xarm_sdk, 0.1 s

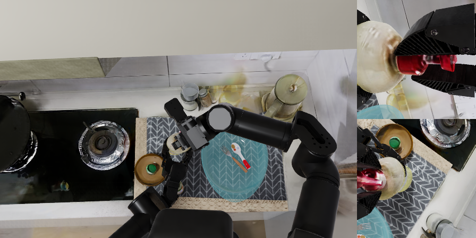R 430 8 253, 23 15 -96, 55 -84 0, 37. L 461 20 165, 96 -18 -21, -22 -95 -21, 62. Camera 52 13 1381, 38 1 -92, -3 -100 -2
right.set_servo_cartesian([430.3, 8.1, 252.5, -179.8, -16.0, 33.1])
right.set_gripper_position(300)
left.set_servo_cartesian([461.4, 20.2, 164.6, -134.8, -73.1, -56.9])
left.set_gripper_position(501)

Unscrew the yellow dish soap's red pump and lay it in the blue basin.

right.set_servo_cartesian([431.3, 7.2, 253.6, -185.3, -15.0, 52.6])
right.set_gripper_position(0)
left.set_servo_cartesian([461.5, 19.3, 166.5, -134.4, -73.3, -57.4])
left.set_gripper_position(178)
